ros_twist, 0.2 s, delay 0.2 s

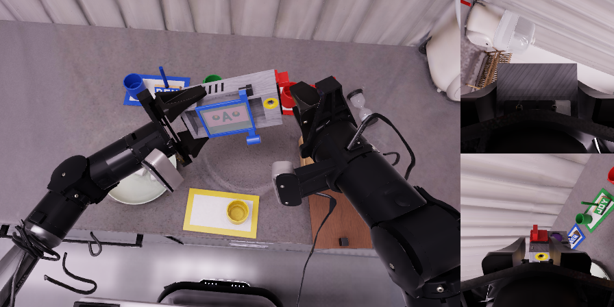R 370 -116 404, 86 37 -35, -26 -28 -92, 33. L 386 25 335, 57 -82 8, 26 27 93, 70. Camera 152 -26 762, 35 1 -94, 5 -100 1

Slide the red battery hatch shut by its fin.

right_twist: {linear: {x: 0.027, y: 0.001, z: -0.005}, angular: {x: 0.02, y: 0.06, z: 0.01}}
right_gripper: {position: 0.034}
left_twist: {linear: {x: -0.002, y: 0.002, z: 0.000}, angular: {x: 0.00, y: -0.02, z: 0.00}}
left_gripper: {position: 0.029}
